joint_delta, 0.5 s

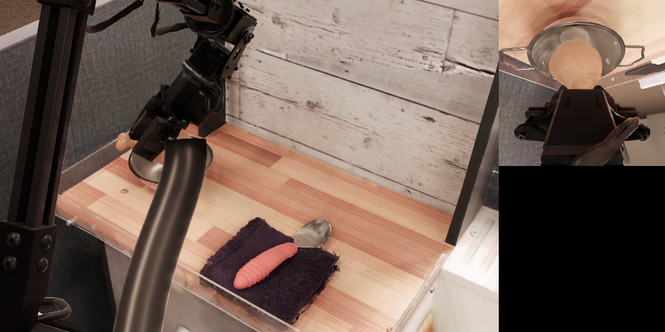R joints 18 35 -1 30 88 45, 280 175 62, -57 34 -75, -58 -81 7, 25. Camera -101 -259 453, 64 48 -60, 61 -80 0

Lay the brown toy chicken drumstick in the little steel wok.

R500514507501473473494
